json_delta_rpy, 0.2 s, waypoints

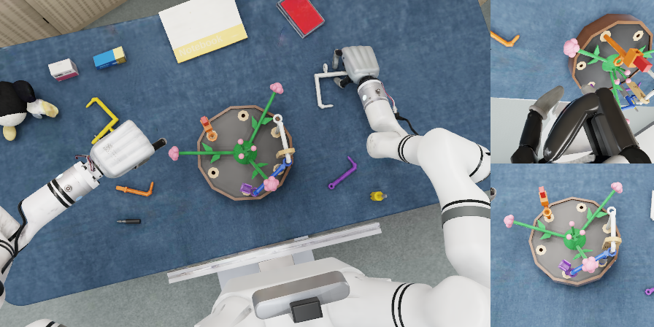R 511 -292 14, 12 53 -84, 99 -12 6, 25, tips -21 101 117, -37 123 138, -30 83 79, -44 83 63, -60 81 54. L 376 216 214, -22 -38 -90, 41 -87 27, 23, tips 17 98 119, 42 120 139, 32 81 77, 43 81 61, 56 86 48. Camera 225 42 1008, 10 -2 -99, -24 -97 0

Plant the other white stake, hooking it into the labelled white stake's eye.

{"right": {"position": {"x": -1.5, "y": 1.3, "z": -5.8}, "rotation": {"roll": 0.2, "pitch": -0.3, "yaw": 0.2}, "grip": 0.23}, "left": {"position": {"x": -0.4, "y": 0.9, "z": -0.3}, "grip": 0.29, "thumb": {"thumb_x": -0.3, "thumb_y": 0.4, "thumb_z": -0.7}, "index": {"index_x": 0.0, "index_y": -1.1, "index_z": -0.4}}}
